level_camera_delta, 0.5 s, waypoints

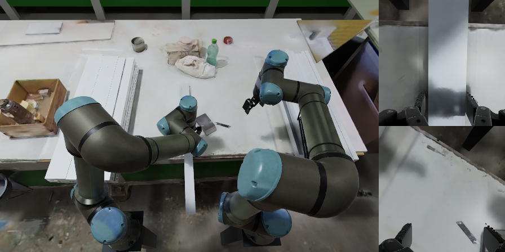R 325 837 605, 0 100 0, -85 0 -53, 87. L 12 1037 553, 0 100 0, -100 0 -4, 54. Camera 1059, 2 86 52, 100 -2 0

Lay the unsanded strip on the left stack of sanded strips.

R500500500500500500501 L498497499500501500452
